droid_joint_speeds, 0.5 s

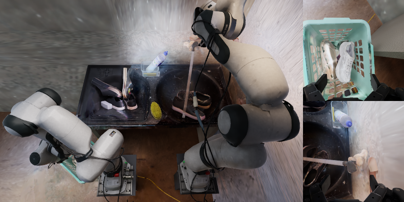R joints 24 -16 -25 -110 0 121 -88, 590 -267 385, 43 11 -90, 90 -9 42, 83. L joints 56 40 15 -137 -86 152 104, 127 618 -245, 32 -9 -94, 69 -66 30, 89. Camera -184 17 1000, 51 0 -86, -2 -100 -1

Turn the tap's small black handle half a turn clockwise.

[0.02, 0.17, -0.04, -0.09, 0.11, 0.24, -0.08, 0.39, 0.00, 0.00, 0.00, 0.00, 0.00, 0.00, 0.00, 0.00]
